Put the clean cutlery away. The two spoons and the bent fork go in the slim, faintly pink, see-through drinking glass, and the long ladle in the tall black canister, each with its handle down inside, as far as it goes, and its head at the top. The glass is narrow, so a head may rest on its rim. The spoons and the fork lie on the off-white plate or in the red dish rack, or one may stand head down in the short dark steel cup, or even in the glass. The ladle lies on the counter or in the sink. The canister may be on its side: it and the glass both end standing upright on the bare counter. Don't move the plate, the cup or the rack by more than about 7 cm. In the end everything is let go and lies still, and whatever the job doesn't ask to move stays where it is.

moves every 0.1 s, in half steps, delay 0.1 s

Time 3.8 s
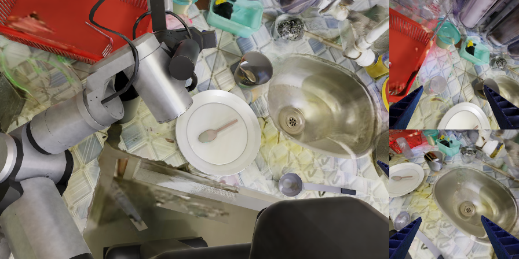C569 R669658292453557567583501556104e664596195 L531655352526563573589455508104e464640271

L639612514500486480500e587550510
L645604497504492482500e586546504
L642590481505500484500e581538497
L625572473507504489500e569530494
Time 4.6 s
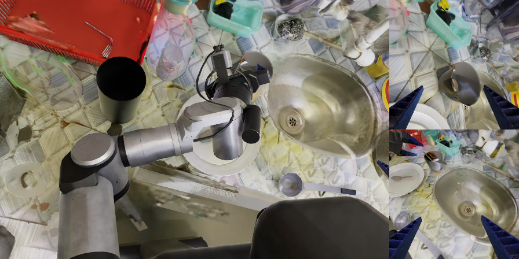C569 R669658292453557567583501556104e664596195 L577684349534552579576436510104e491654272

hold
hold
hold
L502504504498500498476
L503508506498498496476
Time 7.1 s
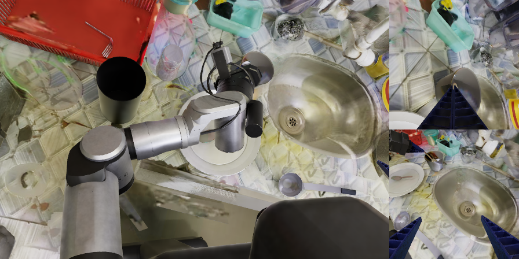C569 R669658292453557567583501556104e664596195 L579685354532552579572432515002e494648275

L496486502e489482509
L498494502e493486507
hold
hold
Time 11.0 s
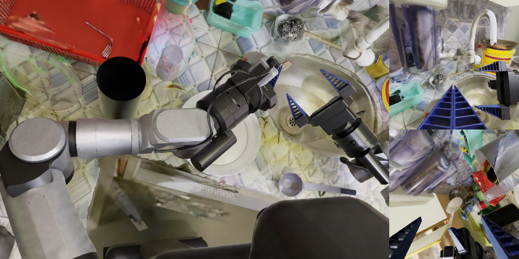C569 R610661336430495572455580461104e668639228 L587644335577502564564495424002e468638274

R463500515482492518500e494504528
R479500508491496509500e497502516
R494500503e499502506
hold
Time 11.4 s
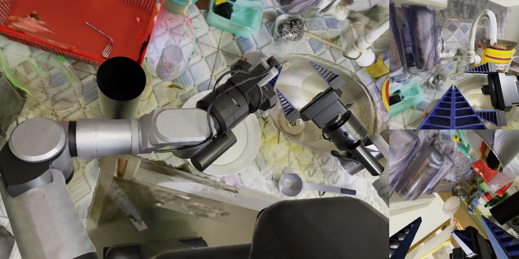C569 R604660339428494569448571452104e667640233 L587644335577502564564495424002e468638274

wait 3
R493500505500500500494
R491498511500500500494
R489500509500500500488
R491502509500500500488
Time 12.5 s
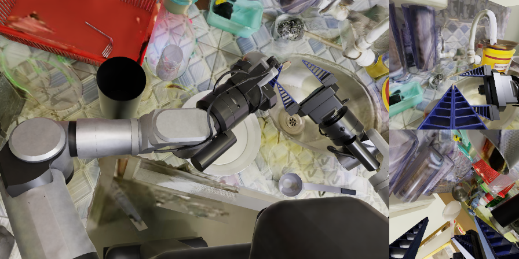C569 R601660342428494569448571452078e666642236 L587644335577502564564495424002e468638274

R493500505500500500488
R493502505500500500488
R493500505500498500488
R495502506500500500488
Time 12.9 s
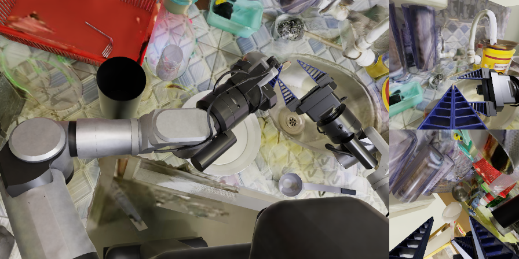C569 R600660343428493569448571452061e666642237 L587644335577502564564495424002e468638274

R496502504500500500491
R496502504500500500492
R494500503
R494502503
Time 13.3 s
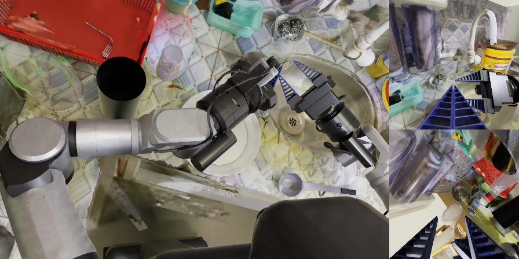C569 R599660344428493569448571452047e665643238 L587644335577502564564495424002e468638274

R493502505
R493500505
R496502504
R498502500500500500494
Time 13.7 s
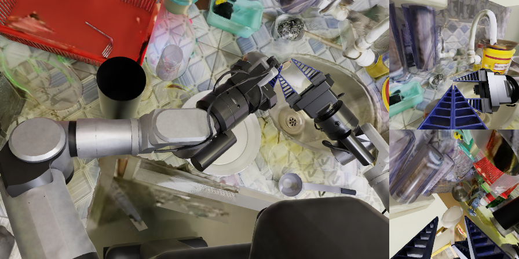C569 R598660345428493569448571452046e665643239 L587644335577502564564495424002e468638274

R500504500500500500494
R500502500500500500488
R500502500498500500488
R500502498500500500488
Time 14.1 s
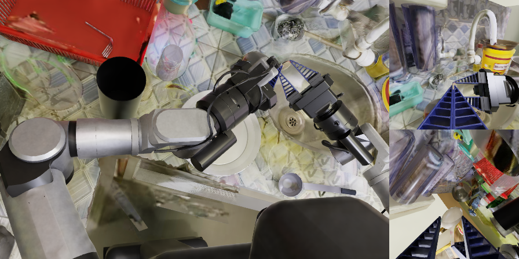C569 R597660345428493569448571452036e665644239 L587644335577502564564495424002e468638274

R500502498500500500488
R500500498500500500494
R500500500500500500494
R500500500500500500494
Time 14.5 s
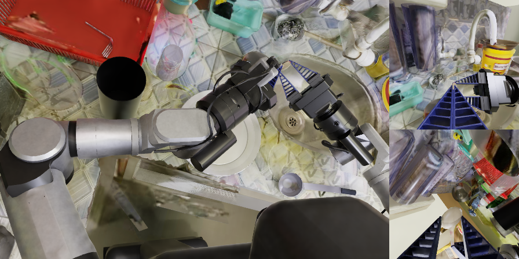C569 R597660345428493569448570452035e665644239 L587645335577502564564495424002e468638274

R500500498500500500504
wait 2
L500500502500500500525
L500500502500500500525
L500500500500500500518
L500498500
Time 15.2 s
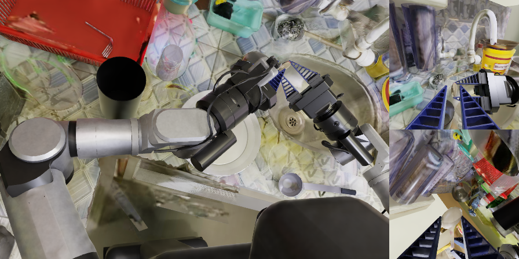C569 R597660345428493569448570452035e665644239 L587645335576502564564495424024e468638274

hold
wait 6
L490512499497498506500e494484501
L468534499490494517500e481450506
L458540502488492519500e477442506
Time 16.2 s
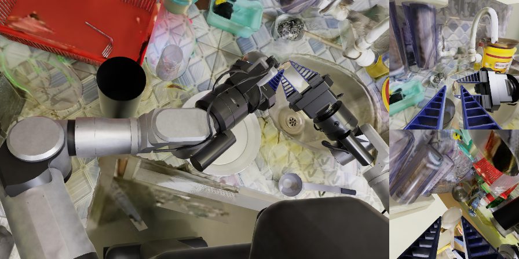C569 R597660345428493569448570452035e665643239 L585646335576506565566496425026e468636274

L476518500495496510500e488468503
L496506498
hold
hold
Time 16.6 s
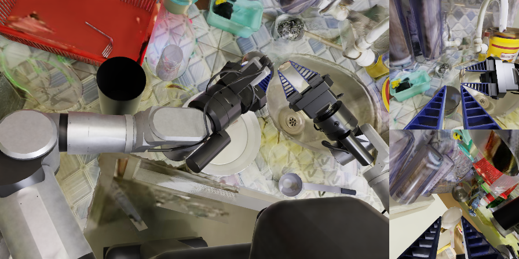C569 R597660345428493569448570452035e665643239 L581650336573513567568497426026e465630275

hold
L495504510498496500500e502500500
L476512540494486499500e502500500
L449524578486474499500e504500502
L418534611478462498500e506500503
L390542631472450498500e508500503
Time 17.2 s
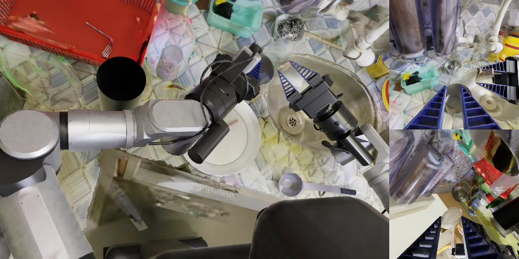C569 R597660345428493569448570452035e665643239 L573654346564518575577492436026e466630275

L363550638468442495500e510500505
L340558630463436491500e510500505
L319568614459432486500e510500505
L313574588457430482500e510500505
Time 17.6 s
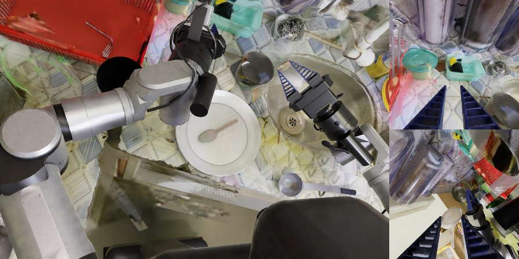C569 R597660345428493569448570452035e665643239 L544666372530537588594476478026e468630276

L316578558456430480500e512498505
L329578529454432476500e512498505
L347576502454436472500e512500505
L371570482458442472500e510500503
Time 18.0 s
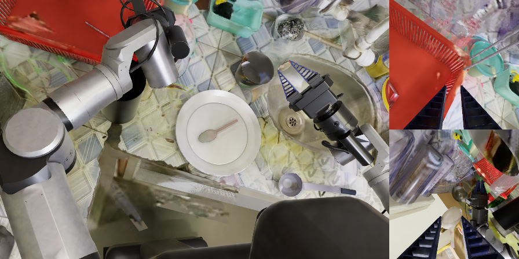C569 R597660345428493569448570452035e665643239 L508683382497564577586463534026e470629277

L398564471462448473500e510500503
L425554465468454473500e510500503
L447540465474464476500e506500503
L466528471482474480500e504500502
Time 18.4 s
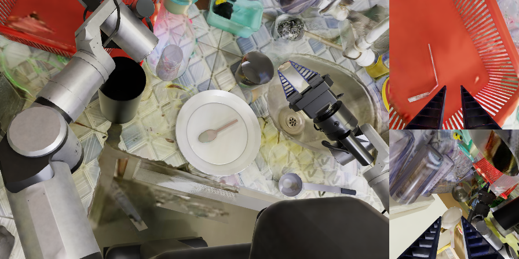C569 R597660345428493569448570452035e665643239 L489695375488583554560462571026e471629278

L482516482489486489500e504500500
L493508493494494495500e504500500
hold
hold
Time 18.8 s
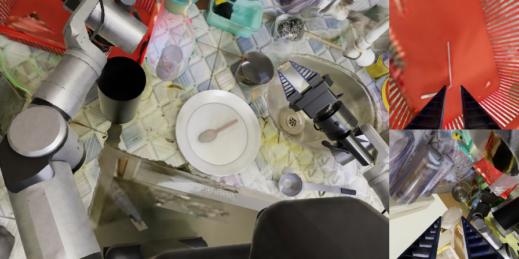C569 R597660345428493569448570452035e665643239 L485698372489587547550463579026e472629278

hold
hold
R498500502502498498500e500500504
R490494501509496495500e497504508
R480490502517494489500e493508511
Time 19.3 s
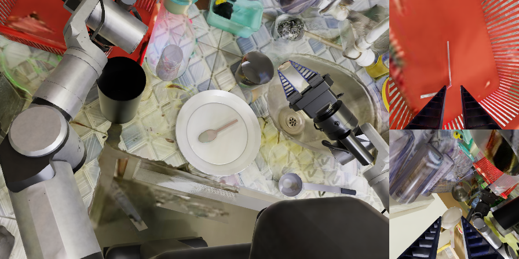C569 R597660345427493568449572453035e665644239 L486698372490588547550463579026e472629278

R468482503526492484500e488514517
R459476504534492481500e484518523
R451472504540490477500e479520528
R444474503544488474500e475522536
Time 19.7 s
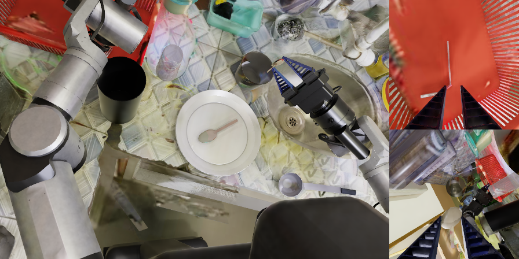C569 R590656345422489562461586466035e662646243 L486698372490588547550463579026e472629278

R437472504551486472500e470522544
R431476504557486471500e464522549
R427480508559486467500e459520551
R423484507559486465500e455516554
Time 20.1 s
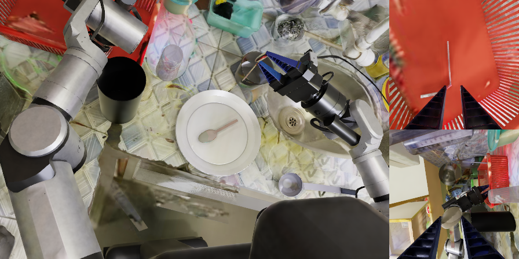C569 R576652345413486548484599500035e656651252 L486698372490588547550463579026e472629278

R421484509563486465500e451512556
R419490511563486465500e447508559
R418494515561486465500e443504559
R420496517561486465500e439498559
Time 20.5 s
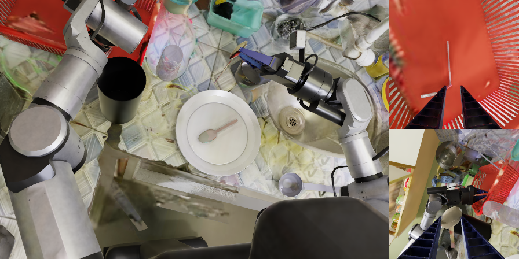C569 R559651346406492533508590544035e646653263 L486698372490588547550463579026e472629278

R420498517559486465500e437492557
R422500519557486465500e437488555
R426500520555484467500e435484550
R432500518551486468500e438480547
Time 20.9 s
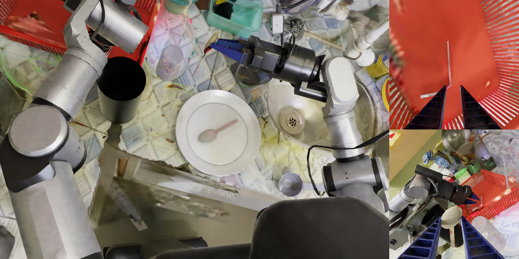C569 R543652349403506522521558579035e633652273 L486698372490588547550463579026e472629278

R438500519545488470500e442478539
R442500517543488472500e443478535
R448498515539488473500e445476531
R455500512532488477500e452476526
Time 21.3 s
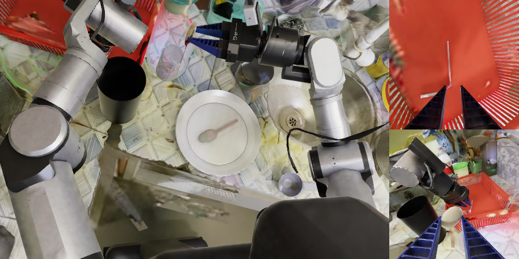C569 R531653353404521518523523595035e622648281 L486698372490588547550463579026e472629278

R463498511526490480500e460478521
R471500509520494484500e467484515
R479498508515496487500e475488510
R488500503509496493500e485492507
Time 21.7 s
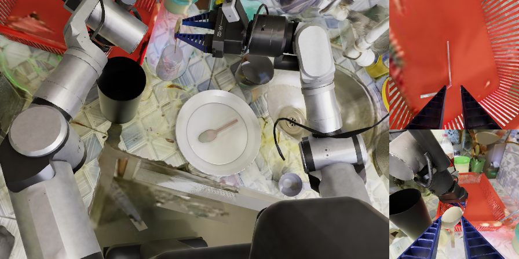C569 R524653355406531517518503598035e614645285 L486698372490588547550463579026e472629278

R496500502e494496503
hold
hold
hold
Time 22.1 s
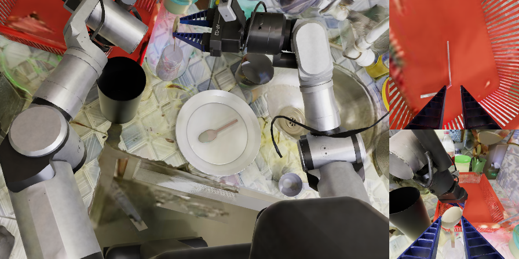C569 R524653355407533516517500599035e613645285 L486698372490588547550463579026e472629278

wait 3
R504532502e501514494
R514602501e502540480
R524664496e503562468
R525650490e503552470
R513572493e501524484
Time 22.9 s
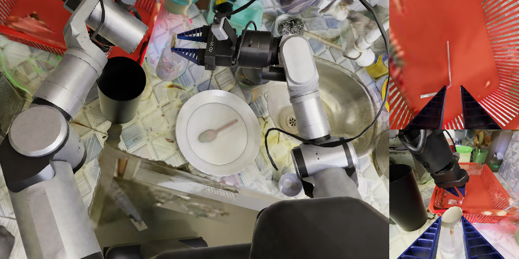C569 R527674355407533516517499599035e613651282 L486698372490588547550463579026e472629278

R502512500
hold
hold
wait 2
R500500500500500500514
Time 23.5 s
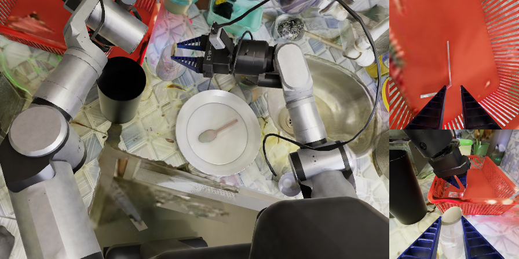C569 R528679355407533516517500599035e613653281 L486698372490588547550463579026e472629278

R500500500500500500512
R500500500500500500508
hold
hold
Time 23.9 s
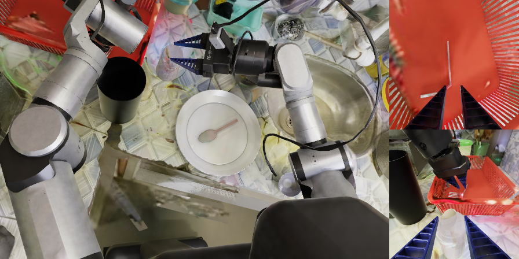C569 R527679355407533516517500599046e613653281 L486698372490588547550463579026e472629278

hold
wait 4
R500496496502498496500e506496501
R505484490509494485500e519480508
R512470479515486471500e535458517
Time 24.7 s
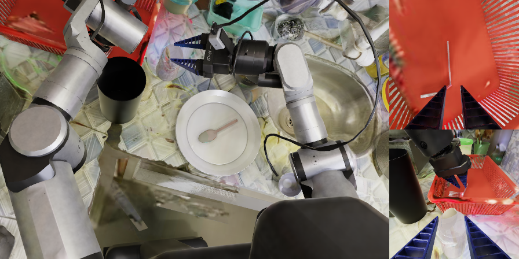C569 R528679354408535516516499599046e614651281 L486698372490588547550463579026e472629278

R519470466518482457500e546436522
R532488455517482449500e553426519
R547508446515482447500e555424513
R559524447510488451500e550430504
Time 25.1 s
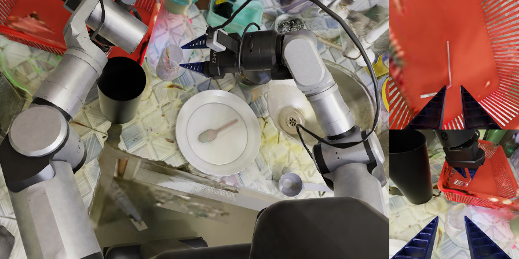C569 R534675348420559511503486599046e623640284 L486698372490588547550463579026e472629278

R558526457506492460500e542444500
R541520472502496474500e524466498
R517508485501498490500e510486499
R503504494
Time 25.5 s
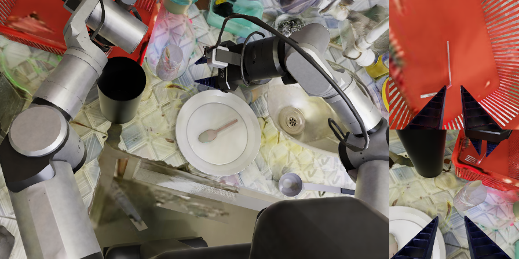C569 R543679341436576511495482598046e630630285 L486698372490588547550463579026e472629278

hold
hold
hold
R497506488500496496500e498496502
R489520461499488484500e489486507
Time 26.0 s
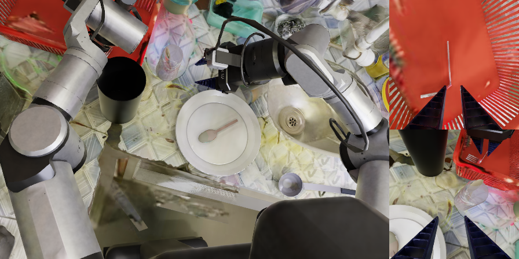C569 R543679340436577510494482598046e630629285 L486698372490588547550463579026e472629278

R484536426499476470500e477470514
R491550399502466458500e468460519
R516562389503464448500e466452517
R546566394505464442500e462448517
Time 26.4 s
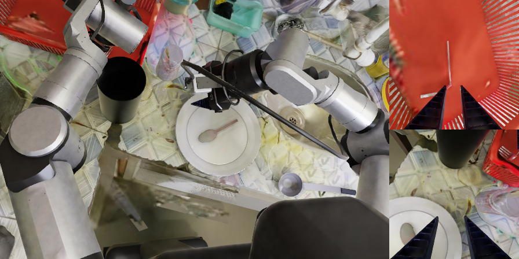C569 R542687324455589501474486596046e626623287 L486698372490588547550463579026e472629278

R570560410507468442500e465446513
R582546431507474446500e469450509
R576530455506480456500e475460506
R552516477504488474500e486476503
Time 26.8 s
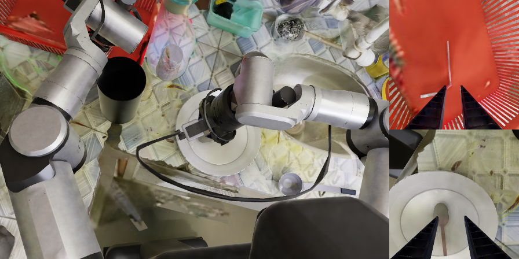C569 R556698308492600498452497588046e620614290 L486698372490588547550463579026e472629278

R523506492503496490500e496490500
R506500499
hold
hold
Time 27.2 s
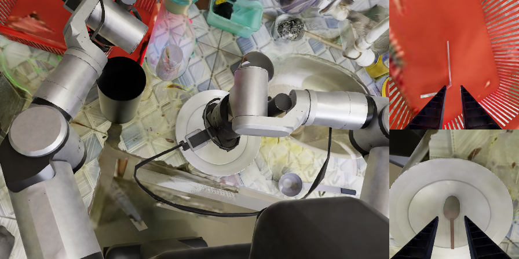C569 R560700305499600500449500586046e618611290 L486698372490588547550463579026e472629278

hold
R502510502
R502520502
R502518498e490486501
R500518500e488480501
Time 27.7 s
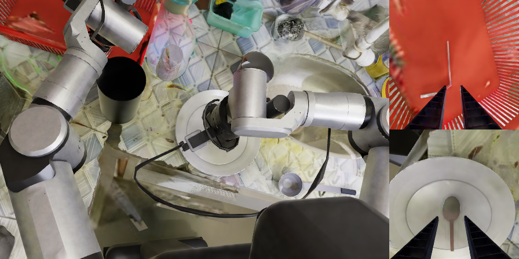C569 R560702305500600500448500586046e618612290 L486698372490588547550463579026e472629278

R502516504
R502518502500502498500
R500516502
R500516500
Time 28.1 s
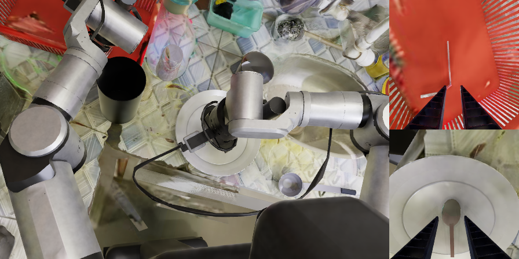C569 R561705306500600500449500586046e616610290 L486698372490588547550463579026e472629278

R500510500e492488499
R500510500e490486501
R500510502
R500510500
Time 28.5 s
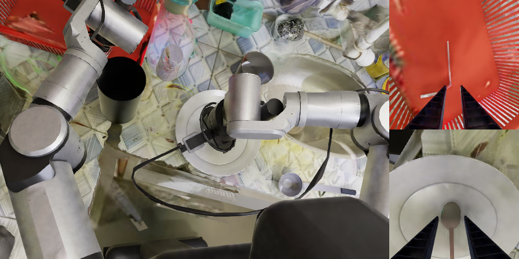C569 R561707306500600500449500586046e615609290 L486698372490588547550463579026e472629278

R500504502500502500494
R500502502500502500494
R500502500500500500488
R500502500500500500488
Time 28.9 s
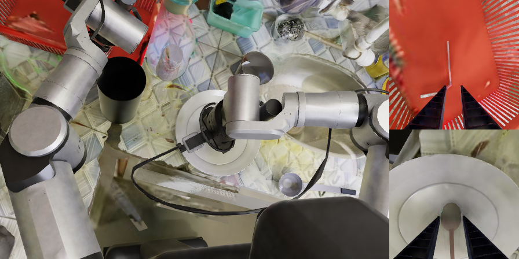C569 R561708306500600500449500586039e615609291 L486698372490588547550463579026e472629278

R500502500500500500488
R500500500500500500488
R500500500500500500494
R500502500500500500494
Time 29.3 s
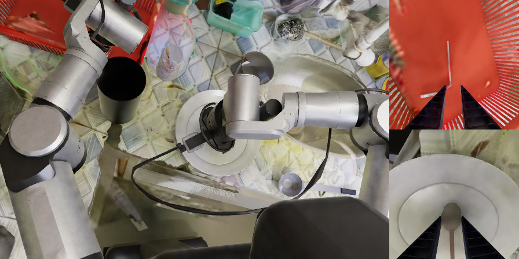C569 R561708306500600500449500586035e615609291 L486698372490588547550463579026e472629278

R500490500500500500494
R500476500500500500504
R498468500
R496472500
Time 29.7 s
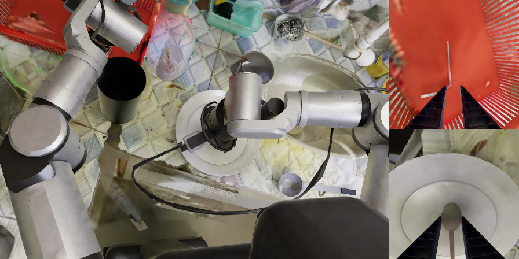C569 R561705306501600500450500586035e615608290 L486698372490588547550463579026e472629278

R498484500e498480498
R498494500e496484498
hold
hold
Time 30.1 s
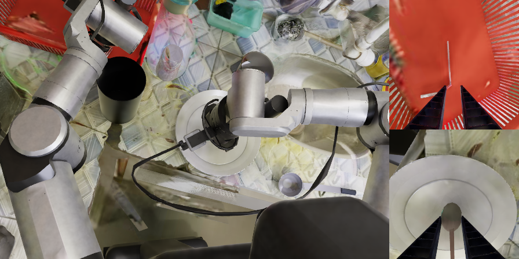C569 R561702306500600501450500586035e616605290 L486698372490588547550463579026e472629278

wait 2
R480494498495504514500e514506499
R431474506486518543500e543518494
R388434540481536577500e576532485
R385382596487550597500e597536472
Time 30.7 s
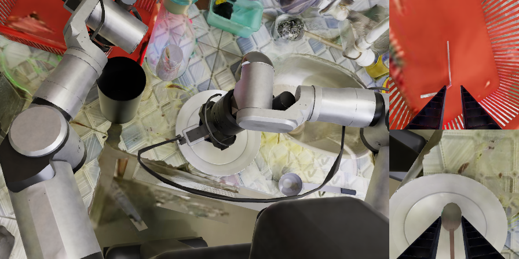C569 R551698306479598494457496590035e621607289 L486698372490588547550463579026e472629278

R426342650497558598500e602534461
R481340663507556581500e584526459
R515388622510540551500e555514469
R514454549504516520500e523506486
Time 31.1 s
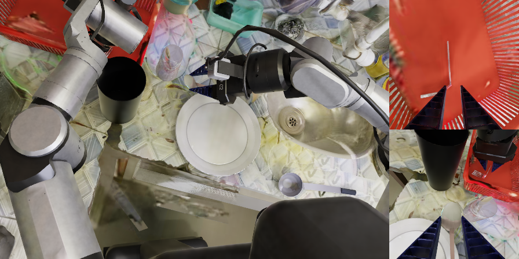C569 R539670333427567512499482598035e638612282 L486698372490588547550463579026e472629278

R503492508
hold
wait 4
R482492502499500510500e498512502
R439468513497504536500e489542507
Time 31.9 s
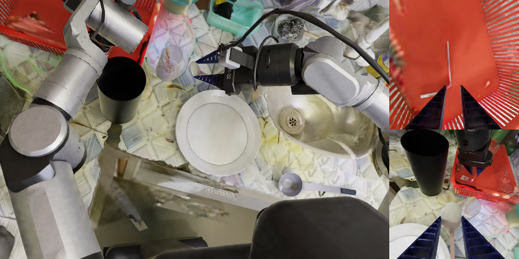C569 R539666337423562515504481598035e640615281 L486698372490588547550463579026e472629278

R408438536492514564500e483580507
R420422569489528579500e478606500
R465428601487542579500e479612488
R512454612484548563500e484598480
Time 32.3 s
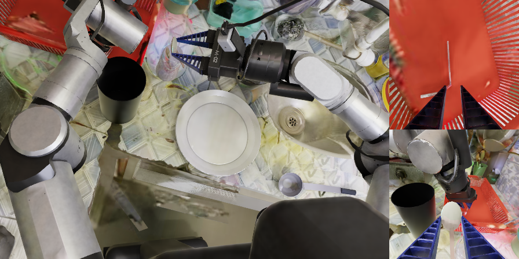C569 R523652346406522525523492597035e637629282 L486698372490588547550463579026e472629278

R531482583486536539500e489564483
R519494536494514518500e497528492
R505500509
hold
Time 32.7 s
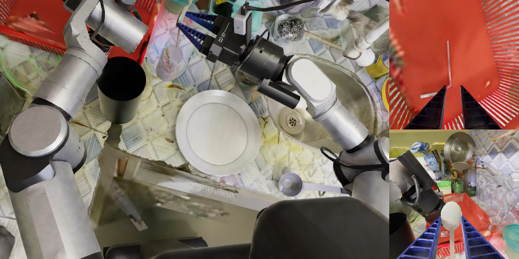C569 R526648359409502542542507591035e635641279 L486698372490588547550463579026e472629278

hold
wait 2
R502516500e498508498
R504560496e489540487
R511612491498500498500e479576470
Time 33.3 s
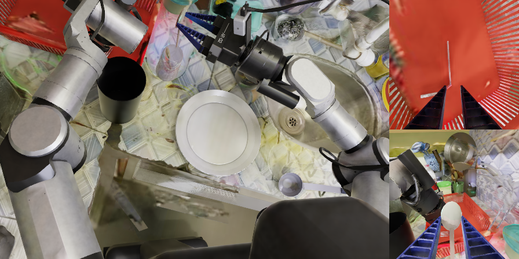C569 R526651359409501542541506591035e634644278 L486698372490588547550463579026e472629278

R517642485e470594455
R522632484e472586451
R519592486e481556462
R510540495e494524481
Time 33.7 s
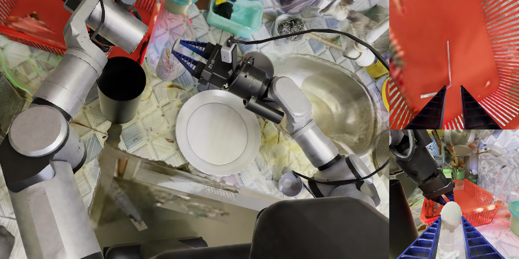C569 R529676356409502541541506591035e629659271 L486698372490588547550463579026e472629278

R504506502
hold
hold
hold
R498498500500502500514
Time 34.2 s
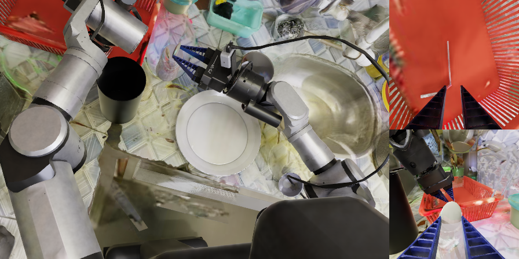C569 R530679355409502542542507591035e628661269 L486698372490588547550463579026e472629278

R500498500500502500511
R498500496500500500507
R500504498
hold
